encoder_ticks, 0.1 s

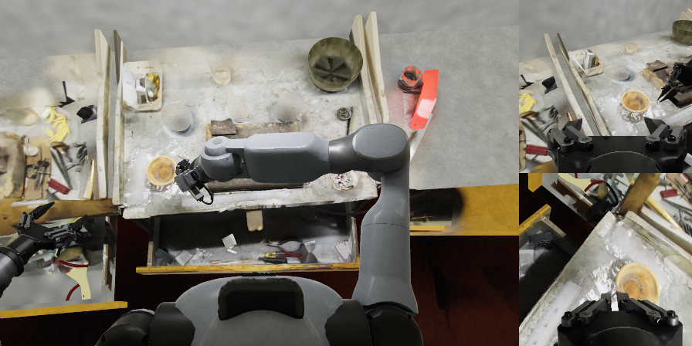R joints -155 -81 106 92 28 -30 -35, 415 229 70, 12 53 -84, 74 52 43, 9. L joints 133 -52 -110 -122 -51 35 50, 294 450 235, 74 -31 -60, -37 -93 2, 90. Camera 44 2 1150, 34 -1 -94, -3 -100 0
283,1124,3251,3096,2362,1710,1650,9,3566,1452,797,655,1465,2442,2616,90

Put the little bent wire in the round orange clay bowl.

200,1075,3337,2977,2328,1707,1636,0,3566,1452,797,655,1465,2442,2616,90
